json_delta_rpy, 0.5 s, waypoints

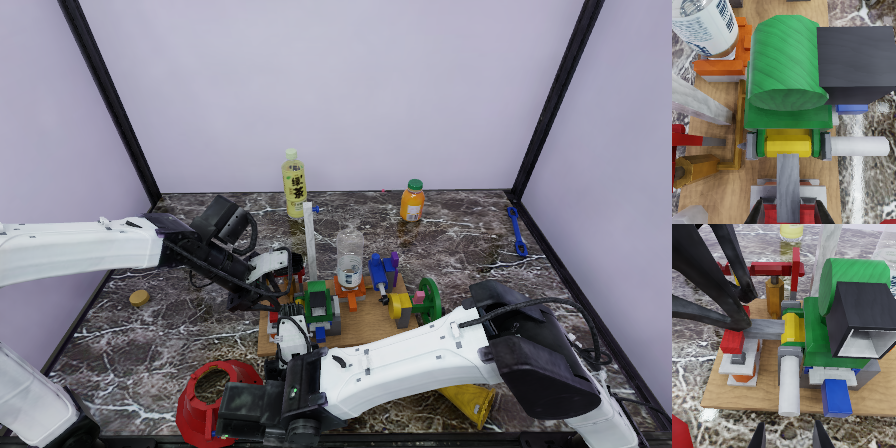R 154 64 88, 87 10 -47, 12 -99 2, 26. L 242 116 105, 8 -60 -80, -99 -12 0, 29. Camera -171 -6 653, 76 1 -65, 0 -100 -1

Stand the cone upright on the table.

{"right": {"position": {"x": 2.0, "y": 0.0, "z": 10.0}, "rotation": {"roll": 0.7, "pitch": 0.2, "yaw": -0.5}, "grip": 0.28}, "left": {"position": {"x": -0.7, "y": 0.4, "z": 0.3}, "rotation": {"roll": 0.2, "pitch": -0.4, "yaw": 0.0}}}
